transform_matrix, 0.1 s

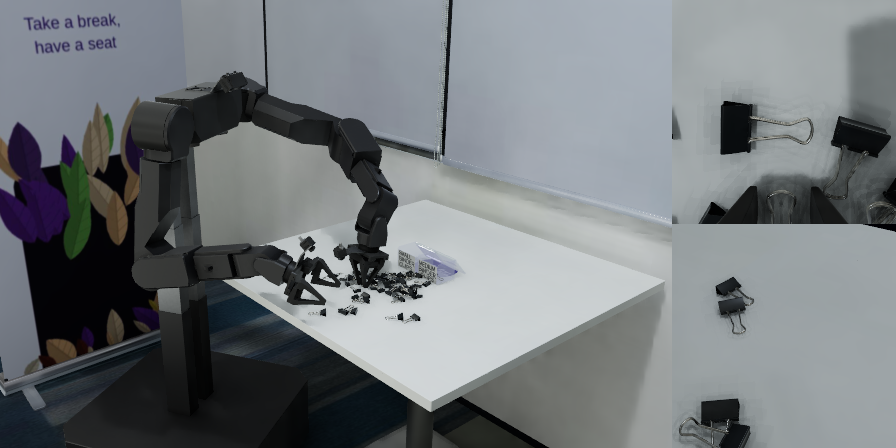R 447 -230 69, 94 0 -34, 0 -100 0, 99. L 471 -34 13, -9 -13 -99, -81 58 0, 22. Camera 987 -1670 802, -32 88 -34, 94 34 0
right matrix: 0.344 0.004 0.939 0.447 0.002 -1.000 0.003 -0.230 0.939 0.001 -0.344 0.069; gripper: 0.099
left matrix: -0.578 -0.811 -0.091 0.471 -0.801 0.585 -0.129 -0.034 0.158 -0.002 -0.987 0.013; gripper: 0.022

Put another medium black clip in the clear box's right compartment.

right matrix: 0.343 0.004 0.939 0.449 0.002 -1.000 0.003 -0.230 0.939 0.001 -0.343 0.071
left gripper: 0.002
